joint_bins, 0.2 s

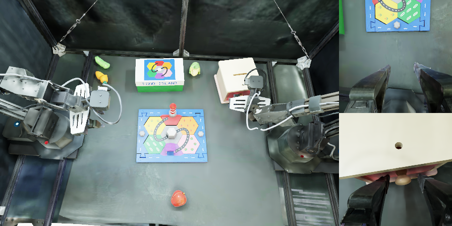R joints -13 -7 61 -70 47 132, 194 -269 56, 72 3 -70, 4 -100 -1, 43. L joints -7 -43 42 7 67 -14, 0 249 210, 8 -41 -91, -99 -10 -4, 36. Camera -271 19 890, 41 1 -91, 5 -100 1

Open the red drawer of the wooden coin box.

127 128 129 127 128 129 167 128 128 128 128 128 128 158
